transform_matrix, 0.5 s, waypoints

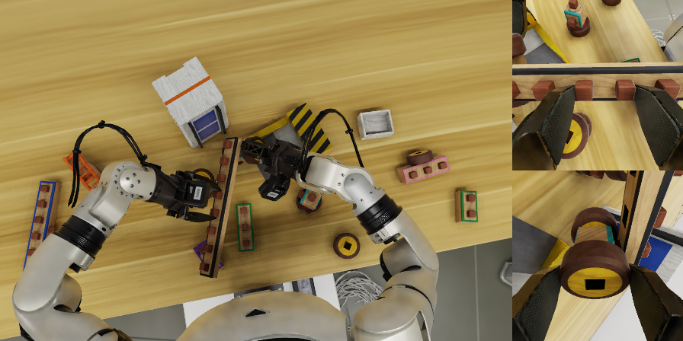R 316 -45 119, 49 55 -68, 25 66 71, 51. L 232 47 134, -25 -66 -71, -94 34 1, 45. Camera 126 -11 894, 19 -4 -98, -18 -98 0
right matrix: -0.839 0.246 0.486 0.316 0.511 0.664 0.546 -0.045 -0.188 0.706 -0.683 0.119; gripper: 0.051
left matrix: -0.240 -0.939 -0.246 0.232 -0.669 0.344 -0.659 0.047 0.704 0.006 -0.711 0.134; gripper: 0.045

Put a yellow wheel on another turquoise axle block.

right matrix: -0.839 0.245 0.485 0.319 0.511 0.660 0.551 -0.036 -0.185 0.710 -0.679 0.129; gripper: 0.011
left matrix: -0.243 -0.937 -0.252 0.228 -0.666 0.350 -0.659 0.045 0.705 0.008 -0.709 0.133; gripper: 0.000
